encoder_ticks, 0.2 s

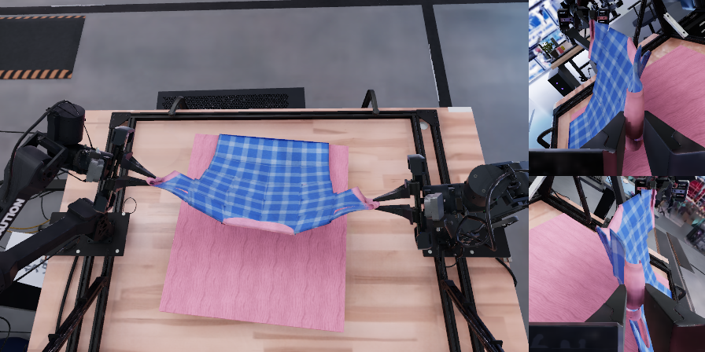R joints 17 30 42 -28 17 -26, -20 -215 308, 2 96 -28, 86 13 49, 11. L joints 59 36 47 -51 67 67, 34 254 305, -22 -94 -26, -81 32 -48, 12. Camera -286 -9 1043, 41 3 -91, 1 -100 -3
2238,2388,2521,1726,2241,1754,11,2718,2455,2585,1467,2810,2808,12

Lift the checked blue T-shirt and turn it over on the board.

2251,2397,2507,1733,2225,1732,0,2679,2446,2571,1454,2787,2842,0
